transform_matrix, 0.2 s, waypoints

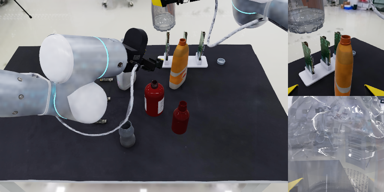R 855 -57 355, 28 91 -29, 96 -27 9, 73. L 714 -24 210, 63 -58 -51, -68 -73 0, 74. Camera 116 19 689, 67 -2 -75, -5 -100 -2
right matrix: -0.001 0.959 0.285 0.855 0.306 -0.271 0.913 -0.057 0.952 0.088 -0.293 0.355; gripper: 0.073
left matrix: 0.378 -0.679 0.630 0.714 -0.344 -0.734 -0.585 -0.024 0.860 0.004 -0.511 0.210; gripper: 0.074

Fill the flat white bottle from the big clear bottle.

right matrix: 0.028 0.970 0.241 0.849 0.230 -0.241 0.943 -0.023 0.973 0.029 -0.230 0.345; gripper: 0.031
left matrix: 0.399 -0.633 0.663 0.718 -0.311 -0.774 -0.552 0.046 0.863 0.014 -0.505 0.203; gripper: 0.075
